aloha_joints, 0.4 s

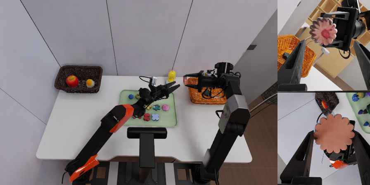R joints -8 114 -109 48 63 63, 424 -235 244, 39 83 -39, -52 -15 -84, 52. L joints -48 142 -96 -69 -19 -50, 404 -175 233, 37 -87 33, -75 -7 66, 69. Camera -111 29 900, 56 0 -83, 2 -100 2
[-0.833, 2.478, -1.682, -1.198, -0.337, -0.869, 0.73, -0.145, 1.992, -1.901, 0.830, 1.092, 1.097, 0.55]

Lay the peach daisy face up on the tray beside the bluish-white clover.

[-0.838, 2.537, -1.740, -1.280, -0.312, -0.925, 0.74, -0.134, 1.963, -1.829, 0.714, 1.161, 1.210, 0.11]
